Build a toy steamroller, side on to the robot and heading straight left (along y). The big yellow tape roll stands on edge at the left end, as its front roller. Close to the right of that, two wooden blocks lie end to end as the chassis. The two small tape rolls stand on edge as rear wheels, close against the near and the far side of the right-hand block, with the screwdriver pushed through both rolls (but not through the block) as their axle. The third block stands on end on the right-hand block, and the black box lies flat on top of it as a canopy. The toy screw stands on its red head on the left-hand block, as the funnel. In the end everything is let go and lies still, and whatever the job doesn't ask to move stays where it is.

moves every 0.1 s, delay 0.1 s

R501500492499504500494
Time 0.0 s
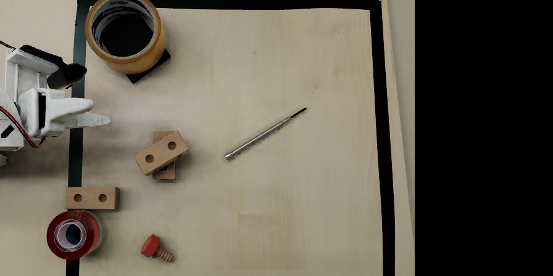C582 R476619277577563505436577504115

R502500485498508500494
R500502482498510502489
R500501483498510501492
R500501490516519500489
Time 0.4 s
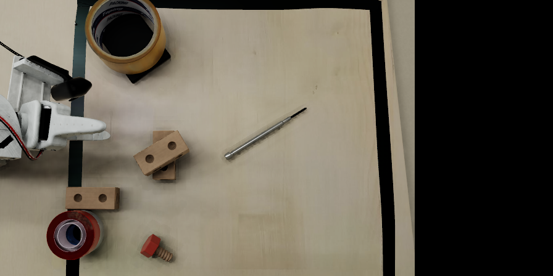C582 R475619271576565496435576511106

R500500497533529498493
R501499500538532496489
R501500500539532497492
R501500500539532497489
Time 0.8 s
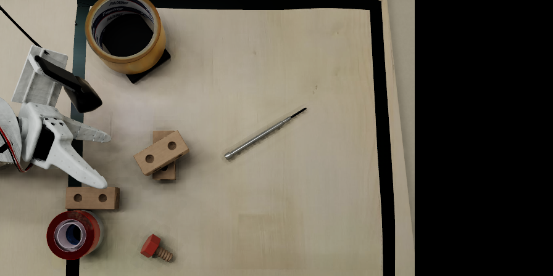C582 R475620269575566494455558568094

R501499500539532497493
R500499501539532497489
R500500501539532497492
R499501490521524499489
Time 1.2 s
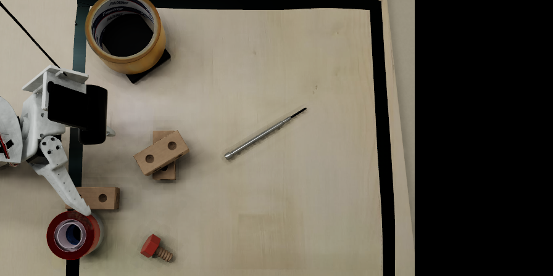C582 R475620269575565494502507600081

R498502480504517502493
R495503475500516502494
R494503475499516502500
R493503477499513503500
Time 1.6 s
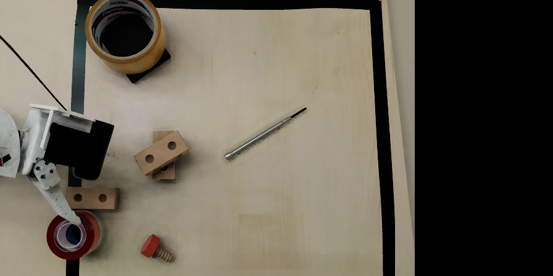C582 R474620262571568482529495596072

R493503481498510503500
R494501485498508502500
R497500492499504501500
R497500493499503501500
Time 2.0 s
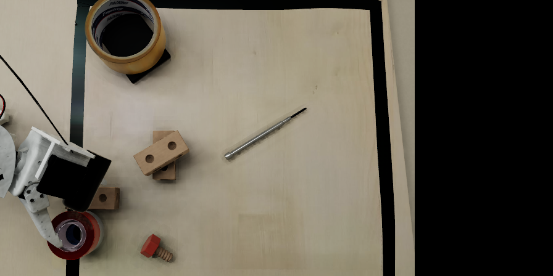C582 R471621255565570471542498591071

R496501492499504501500
R496501493499505500500
R497501493499504500500
R496502493500504501500
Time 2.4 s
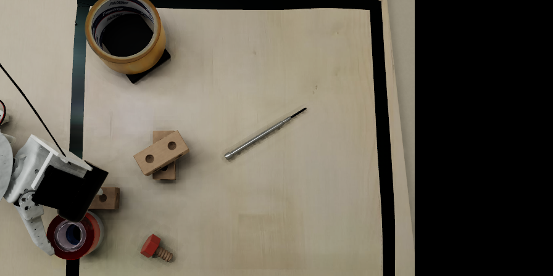C582 R469622252562571467548498588071

R496502493500504501500
R497502495500503501500
R499501497
hold
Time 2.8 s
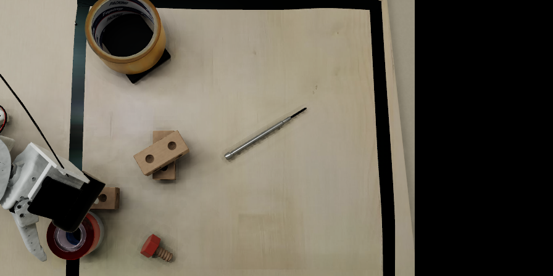C582 R468622250560572464553499585071

hold
hold
R496507496499503501500
R492515493501506503500
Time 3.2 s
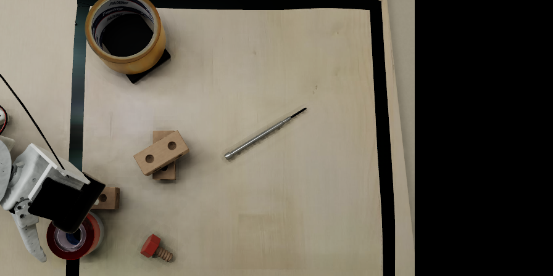C582 R468622249560571463553499584071

R493513496501504503500
R494509497501503503491
R495506496500504502491
R497505498501502501494
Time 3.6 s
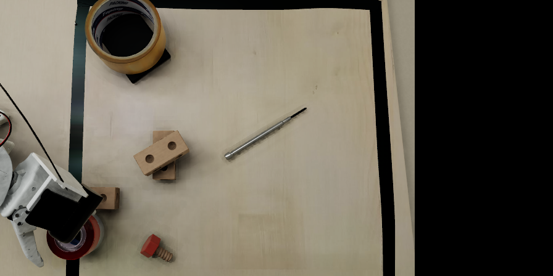C582 R466624247557572459559500581066

R498504500
R498504501501500501460
R499503501500500501460
R498503501501500501460
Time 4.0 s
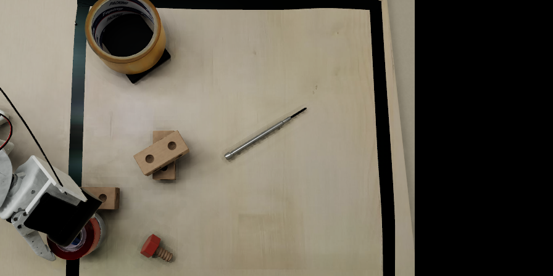C582 R466625246556571458560500580054

R499503501500500501460
R499503501500500501460
R499495500
R500487500500500500490
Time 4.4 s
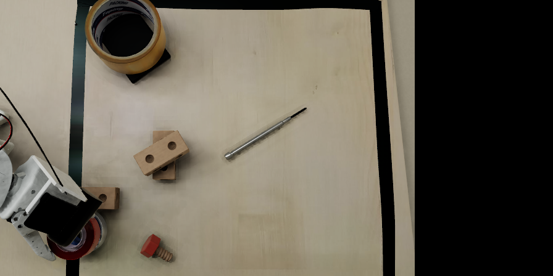C582 R466625246556572458560500580054

R501482499
R502480499
R503484498498500497490
R503491498498500497490
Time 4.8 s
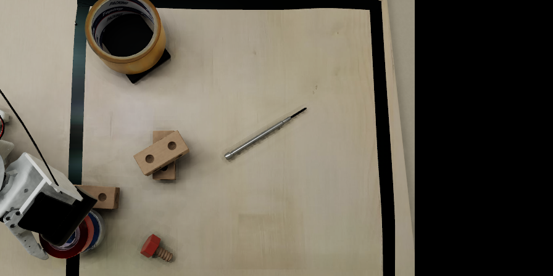C582 R465621247554574460560500580054

R502494498498500498490
R502494498
R502494499
R502494498498500497490
R501497499
